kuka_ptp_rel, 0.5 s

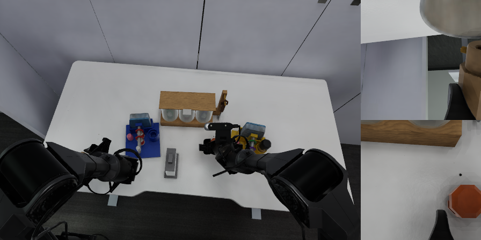R joints 40 130 -58 76 -18 -46, 367 -86 77, 51 5 -86, 10 -99 0, 56. L joints -33 111 -34 64 60 15, 244 339 170, 23 76 -61, -96 27 -2, 30. Camera 83 24 858, 42 4 -91, 9 -100 0

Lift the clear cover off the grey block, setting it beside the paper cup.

R: PTP_REL {A1 1.13, A2 -2.37, A3 -3.71, A4 -13.75, A5 9.65, A6 2.64}
L: PTP_REL {A1 -0.94, A2 -13.61, A3 -3.07, A4 -7.26, A5 4.92, A6 1.07}
L: GRIP(0.0)
